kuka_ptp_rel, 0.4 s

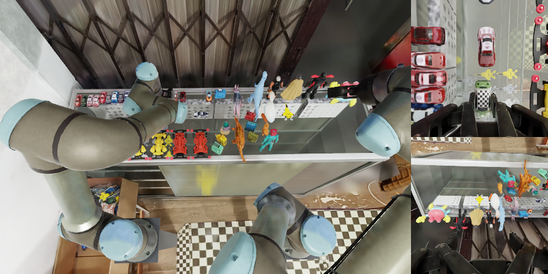R joints 45 -126 110 -96 -71 -41, 379 -368 436, 48 0 -88, -1 100 -1, 87. L joints 71 -66 112 -137 -90 -109, 556 250 18, 0 0 -100, -100 0 0, 28. Camera -13 55 1033, 40 -2 -92, -2 -100 1

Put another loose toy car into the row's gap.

L: PTP_REL {A1 -0.12, A2 -1.86, A3 -0.74, A4 2.64, A5 0.00, A6 -0.12}
L: GRIP(26.0)
